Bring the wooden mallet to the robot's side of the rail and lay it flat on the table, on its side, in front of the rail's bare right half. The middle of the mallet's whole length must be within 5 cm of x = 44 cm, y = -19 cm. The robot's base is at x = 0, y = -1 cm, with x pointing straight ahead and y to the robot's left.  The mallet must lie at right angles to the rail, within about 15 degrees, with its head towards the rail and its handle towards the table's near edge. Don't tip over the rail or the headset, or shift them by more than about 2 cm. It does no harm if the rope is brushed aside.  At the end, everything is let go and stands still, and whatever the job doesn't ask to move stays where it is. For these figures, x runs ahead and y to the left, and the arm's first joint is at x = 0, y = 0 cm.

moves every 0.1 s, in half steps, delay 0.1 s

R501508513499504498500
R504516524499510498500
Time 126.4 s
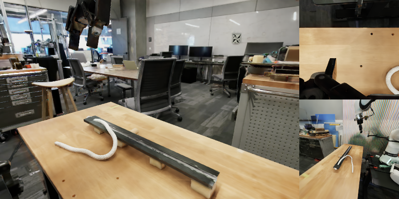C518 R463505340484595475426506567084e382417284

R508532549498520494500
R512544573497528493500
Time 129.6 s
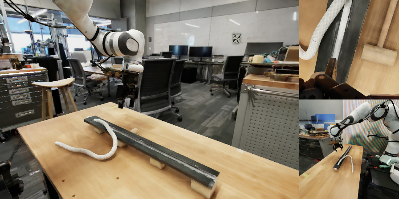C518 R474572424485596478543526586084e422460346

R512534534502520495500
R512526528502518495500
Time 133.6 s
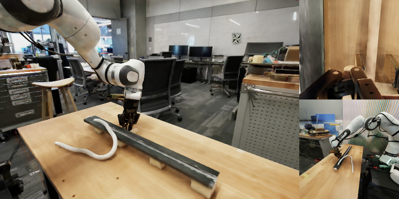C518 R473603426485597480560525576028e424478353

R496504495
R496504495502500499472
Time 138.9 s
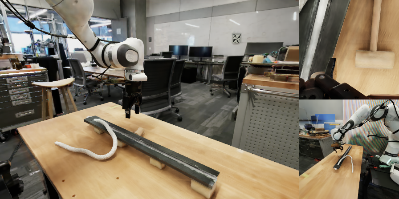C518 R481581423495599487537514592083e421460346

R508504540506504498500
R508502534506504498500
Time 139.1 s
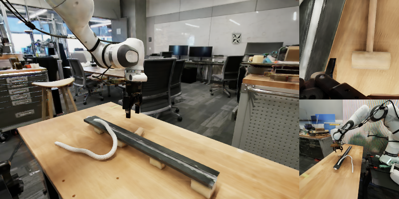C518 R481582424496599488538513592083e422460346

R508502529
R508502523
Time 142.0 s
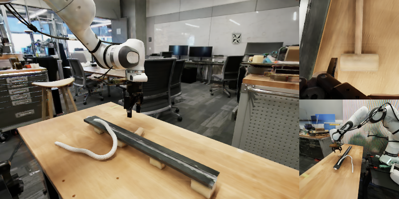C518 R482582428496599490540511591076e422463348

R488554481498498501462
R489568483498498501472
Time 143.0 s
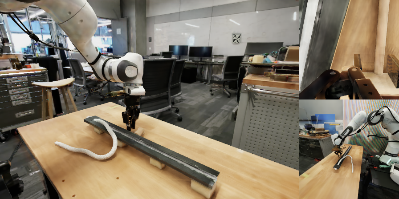C518 R479597422493599485539516590032e423468349

R508534514507500497500
R508534514507500497500
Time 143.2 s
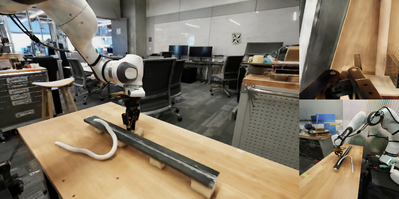C518 R479598422494599485540516590032e424469350

R507534512506498498500
R507534512506498498500
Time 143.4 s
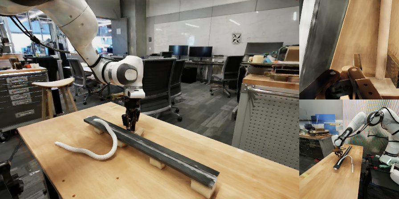C518 R479599422494599486540516590032e424469350

R508528514506498498500
R509524516507498497500
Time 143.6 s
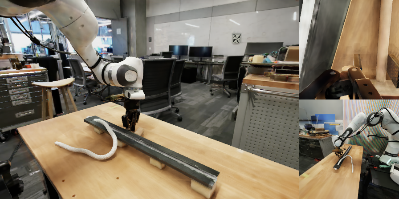C518 R478601421493599485540516590032e424470350

R510518518507498497500
R510516518507498497500
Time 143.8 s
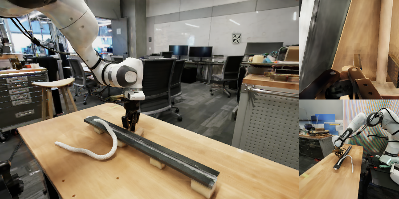C518 R478602421493599485540516590032e424470350

R509516516506498498500
R509516516506498498500
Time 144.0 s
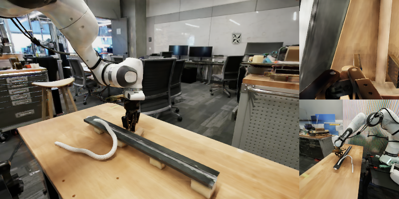C518 R478602422494599486540516590032e424470350

R508516514
R507512510
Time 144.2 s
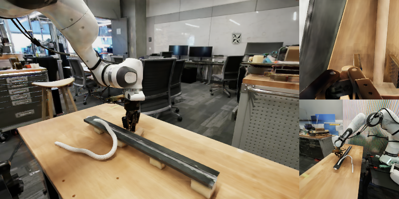C518 R479602422494599487540514591032e424471350

R506506508
R505502507
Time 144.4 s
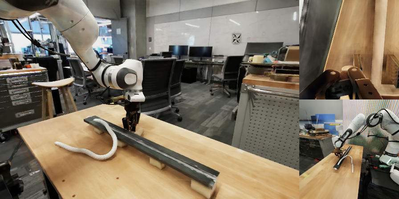C518 R479603423495599487540514591032e424471350

R503502503
hold
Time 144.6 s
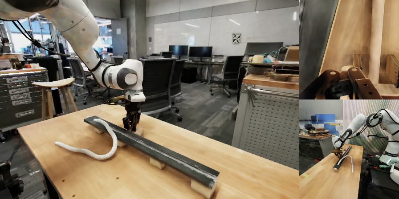C518 R479603424495599488539513591032e424472351

hold
hold
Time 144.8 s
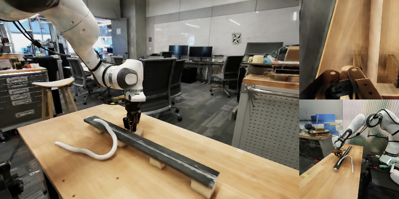C518 R480603424495599488539513591032e424472351

hold
R498504496
R498506496
R498506496500500500468
R498506496500500500468
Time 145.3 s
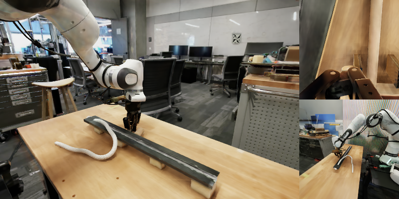C518 R480603424495599488539513591031e424472351

R498506496500500500471
R496506495498500501481
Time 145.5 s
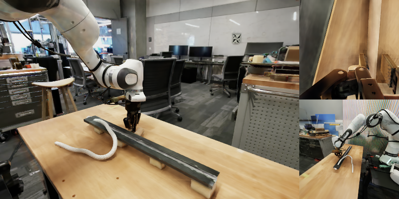C518 R480603424495599489539512591016e424472351

R496506495498500501488
R496506495498500501489
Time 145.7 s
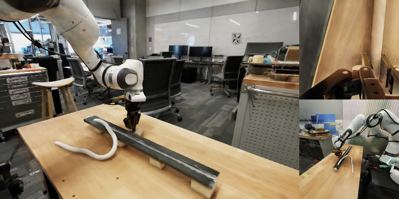C518 R480603424495599489539512591012e424472351

R496506495498500501489
R496506495
R496506495
R496506495
R496506495
R496506495
R496506495
R496506495
R496506495
R496506495
R496506495
R496506495
R496506495
R505490496
R513476499
R529440503
R544404505
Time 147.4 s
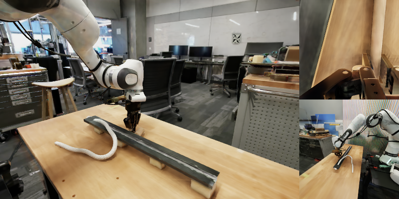C518 R480603424495599489539512591012e424472351

R538370501498492501490
R524346496498482501490
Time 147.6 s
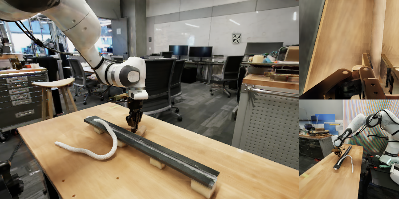C518 R484599425495599489539512591012e425471350

R511354459496470502490
R503370420496460500490
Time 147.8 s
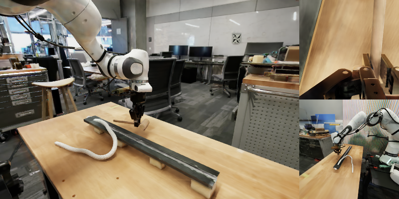C518 R487590426495599490534511593012e425468348

R501406389495456498490
R497436369493456499490
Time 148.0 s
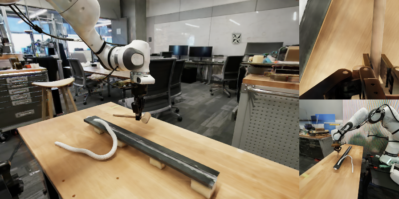C518 R488582423496599490525511596012e425462345

R493454377495462498490
R491466382497462497490
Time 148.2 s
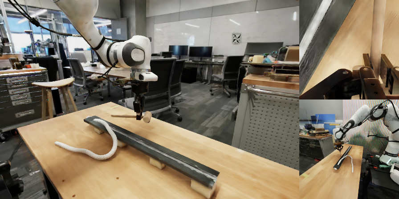C518 R490579415496599488515512598012e425457342

R490470385498462496490
R490470394500464496490
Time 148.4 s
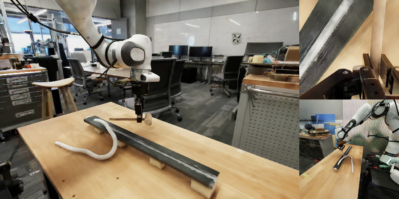C518 R490579408497599487506513599012e424453338

R492468393500464496490
R493466390500462496490
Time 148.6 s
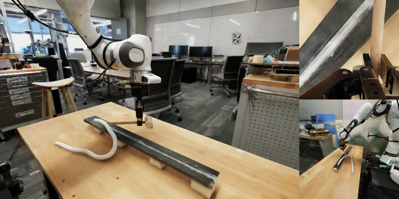C518 R491580402498599487499513599012e424450336

R493466397500464496490
R494466394501462497490
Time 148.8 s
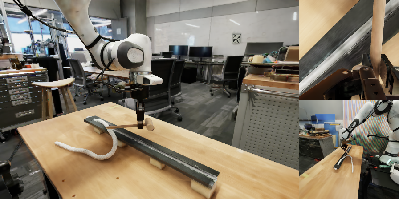C518 R492580394499599487488513598012e424446332

R493466392501462497490
R494466398500464496490
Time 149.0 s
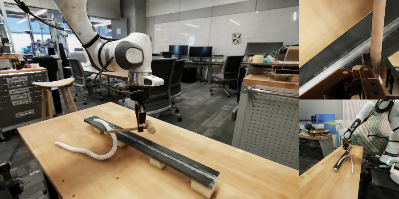C518 R492579389500599487481513597012e424444330

R495468396502462495490
R494468394502462495490
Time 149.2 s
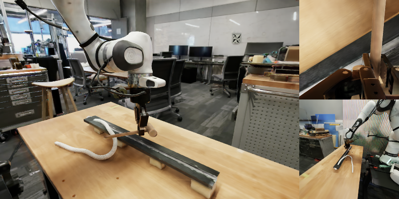C518 R493579382501599487473513595012e424441327

R493470401502464495490
R493470397500462496490
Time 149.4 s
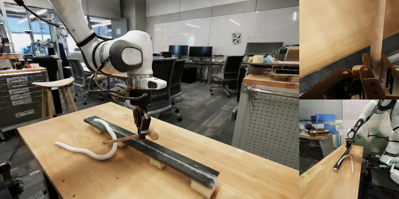C518 R494579374502599488462512592012e423438323

R493470397500462496490
R492470404500464496490
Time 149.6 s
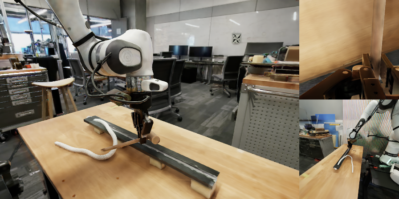C518 R495579367503599488454512588012e423436319

R494482405502462495490
R494492405502460495490
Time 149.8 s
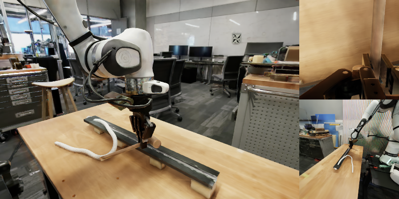C518 R496579362504599488448512585012e423435317

R493498412502464495490
R491520423501464497490
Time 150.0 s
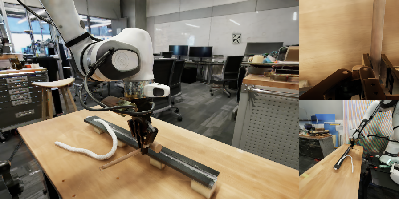C518 R496580354505599490439512578012e423434314

R491538437501462497490
R492544451500464496490
